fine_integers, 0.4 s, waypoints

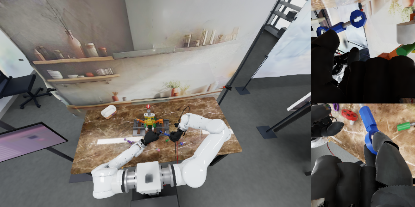R 357 -195 160, 31 22 -93, 77 -64 11, 6, tips 18 -136 200, 20 -149 182, -24 -127 100, -12 -128 91, 9 -120 81. L 376 -91 171, 20 -86 -47, 59 -28 76, 30, tips -26 125 203, -14 157 195, -28 125 101, -16 123 93, 2 118 87. Camera -116 -40 1262, 62 -4 -79, -9 -100 -2
35682,-19483,15971,-27226,-13120,-5838,590,1847,-13559,20024,2049,-14898,18240,-2416,-12680,9983,-1239,-12844,9134,871,-11994,8145,37553,-9095,17123,19175,7675,-1866,2997,-2561,12475,20307,-1435,15687,19480,-2830,12521,10056,-1629,12272,9284,228,11781,8652

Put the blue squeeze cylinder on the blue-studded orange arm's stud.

35359,-17965,16384,-26728,-13889,-5692,0,1828,-13556,20034,2049,-14906,18246,-2416,-12680,9983,-1239,-12845,9134,871,-11994,8145,37534,-9144,17180,19165,7664,-1871,3264,-2517,12507,20296,-1411,15638,19455,-2835,12526,10052,-1629,12273,9284,227,11782,8652
